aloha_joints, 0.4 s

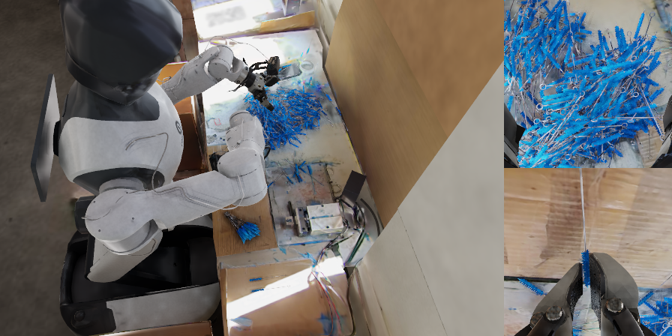R joints 10 -103 -34 -77 -100 -54 -17, 307 123 62, -2 6 -100, -17 98 6, 5. L joints 88 -75 -111 -118 58 -24 -65, 455 341 186, 78 -21 -59, -27 -96 -1, 120. Camera 239 -619 1202, 7 54 -84, 99 -13 0
[1.542, -1.309, -1.929, -2.062, 1.014, -0.427, -1.128, 1.00, 0.178, -1.803, -0.589, -1.342, -1.744, -0.945, -0.288, 0.04]

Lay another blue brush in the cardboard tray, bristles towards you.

[1.542, -1.309, -1.929, -2.062, 1.014, -0.427, -1.128, 1.00, 0.255, -1.514, -0.592, -1.668, -0.761, -0.825, 0.595, 0.01]
